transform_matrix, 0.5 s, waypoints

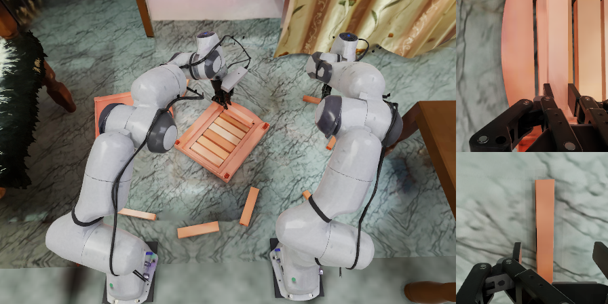R 695 -522 58, -2 -4 -100, -95 30 1, 80. L 641 -66 78, -22 -24 -94, -78 63 2, 22. Camera -129 -30 1114, 46 -3 -89, -3 -100 2
right matrix: -0.298 -0.954 -0.021 0.695 -0.953 0.299 -0.042 -0.522 0.046 0.008 -0.999 0.058; gripper: 0.080
left matrix: -0.588 -0.778 -0.223 0.641 -0.739 0.628 -0.243 -0.066 0.329 0.022 -0.944 0.078; gripper: 0.022

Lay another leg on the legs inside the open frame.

right matrix: -0.278 -0.961 -0.004 0.704 -0.961 0.278 0.007 -0.523 -0.006 0.006 -1.000 0.033
left matrix: -0.579 -0.788 -0.211 0.651 -0.741 0.616 -0.267 -0.082 0.340 0.002 -0.940 0.060; gripper: 0.000
